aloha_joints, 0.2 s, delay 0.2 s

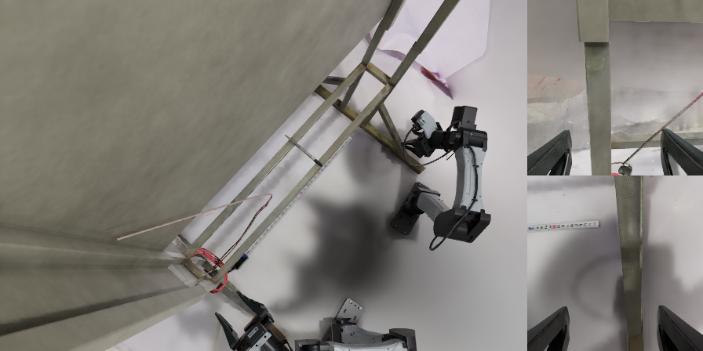R joints -67 60 57 -71 -34 -53, 161 -394 184, 60 1 -80, -13 -98 -11, 63. L joints 35 66 71 6 46 -9, 347 348 476, 97 -19 14, -19 -98 2, 64. Camera 334 236 1385, 13 -20 -97, -83 -56 0
[0.615, 1.158, 1.242, 0.111, 0.796, -0.157, 0.65, -1.175, 1.053, 0.994, -1.241, -0.588, -0.921, 0.65]

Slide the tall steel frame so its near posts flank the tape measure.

[0.660, 1.133, 1.199, 0.086, 0.793, -0.117, 0.65, -1.202, 1.053, 1.116, -1.314, -0.518, -0.968, 0.65]
